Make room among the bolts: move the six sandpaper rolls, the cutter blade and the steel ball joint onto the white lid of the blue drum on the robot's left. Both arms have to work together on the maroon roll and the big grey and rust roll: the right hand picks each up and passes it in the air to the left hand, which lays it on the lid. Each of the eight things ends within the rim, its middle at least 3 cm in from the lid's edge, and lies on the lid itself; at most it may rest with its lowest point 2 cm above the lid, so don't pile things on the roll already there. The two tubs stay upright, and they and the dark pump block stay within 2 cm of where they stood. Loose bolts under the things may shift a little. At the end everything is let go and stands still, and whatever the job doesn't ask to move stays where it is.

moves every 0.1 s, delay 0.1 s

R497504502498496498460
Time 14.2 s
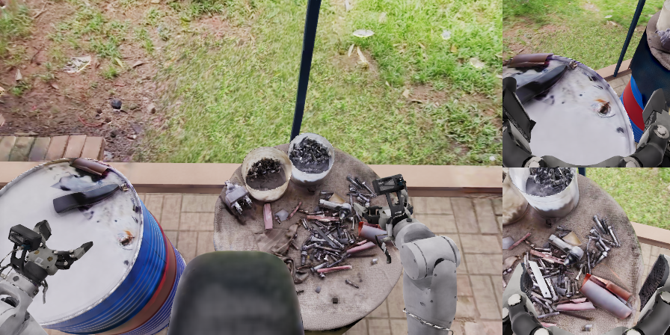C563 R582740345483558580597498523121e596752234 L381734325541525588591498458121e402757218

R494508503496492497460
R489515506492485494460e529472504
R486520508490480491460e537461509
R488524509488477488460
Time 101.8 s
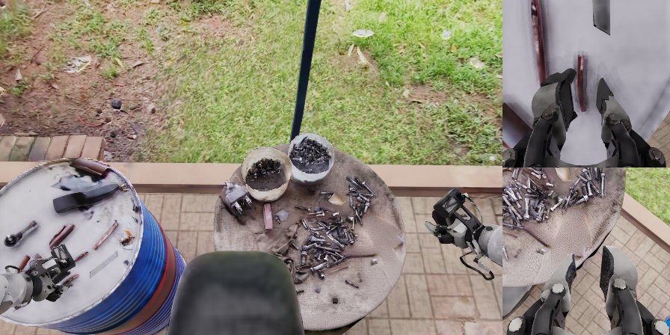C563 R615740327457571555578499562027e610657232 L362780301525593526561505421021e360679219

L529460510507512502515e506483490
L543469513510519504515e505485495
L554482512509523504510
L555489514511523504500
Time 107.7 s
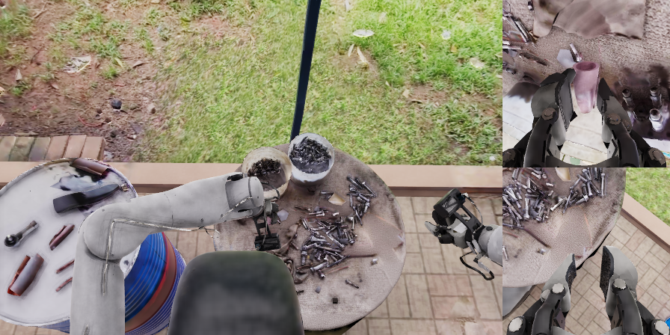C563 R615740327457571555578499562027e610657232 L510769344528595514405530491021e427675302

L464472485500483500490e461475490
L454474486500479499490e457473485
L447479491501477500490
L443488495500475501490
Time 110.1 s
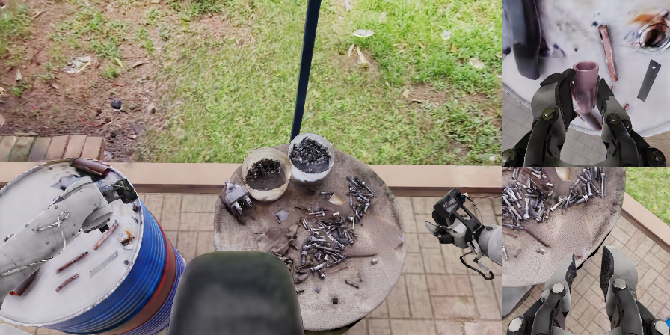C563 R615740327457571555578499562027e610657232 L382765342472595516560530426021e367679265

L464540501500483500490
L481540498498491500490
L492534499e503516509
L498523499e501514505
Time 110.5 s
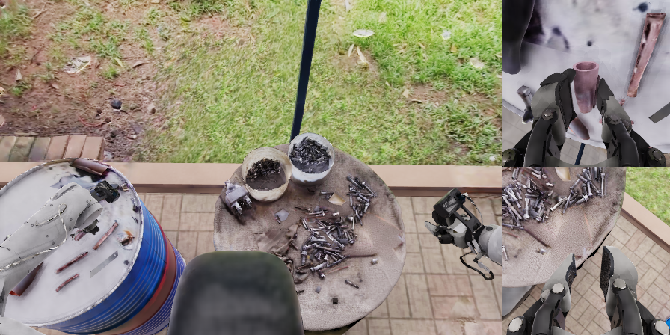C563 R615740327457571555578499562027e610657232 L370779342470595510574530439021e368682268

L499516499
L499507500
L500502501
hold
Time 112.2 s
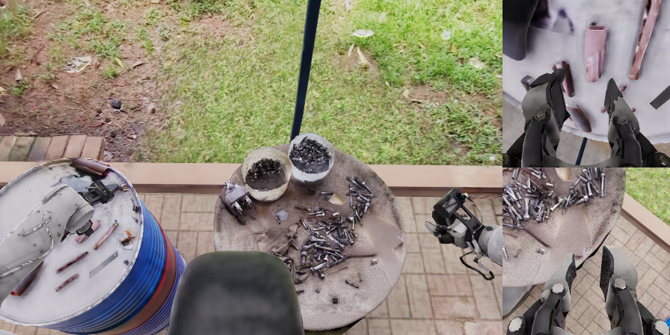C563 R615740327457571555578499562027e610657232 L368769339473595515574530440039e363686256

L479463454518501483500
L480467454519501482500
L479472455518499483500e517538412
L480474459517499484500e524522427
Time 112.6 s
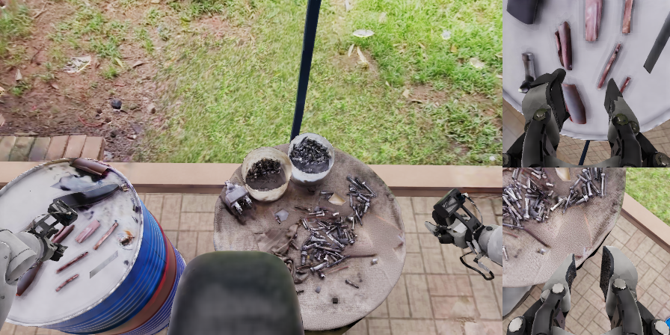C563 R615740327457571555578499562027e610657232 L361754321495592539578527444039e360703218

L483482467511500490500
L488488478507499493500
L497494490503500496500
L498498497
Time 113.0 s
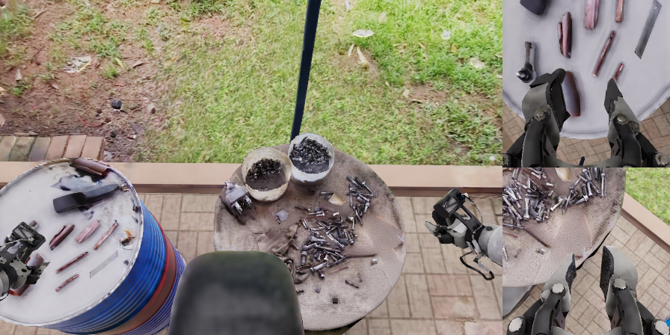C563 R615740327457571555578499562027e610657232 L356747309507585552582525448039e368710200

hold
hold
hold
hold
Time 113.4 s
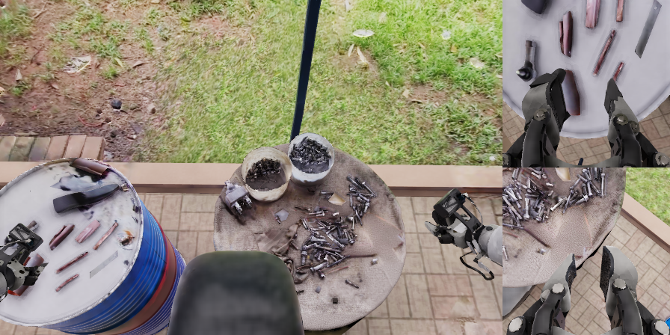C563 R615740327457571555578499562027e610657232 L356747309508585553582524449039e368710199

hold
hold
hold
hold
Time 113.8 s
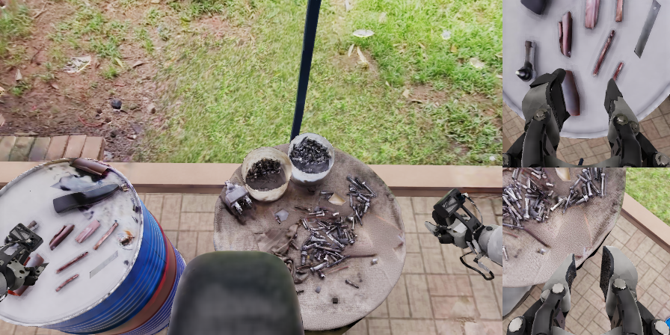C563 R615740327457571555578499562027e610657232 L356747309508585553582524448039e368710199

hold
hold
hold
hold
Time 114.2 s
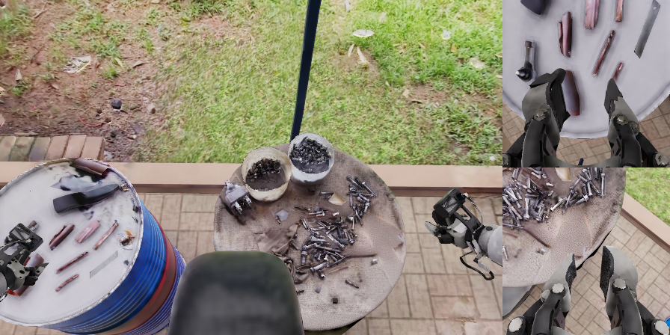C563 R615740327457571555578499562027e610657232 L356747309508585553582524448039e368710199

done
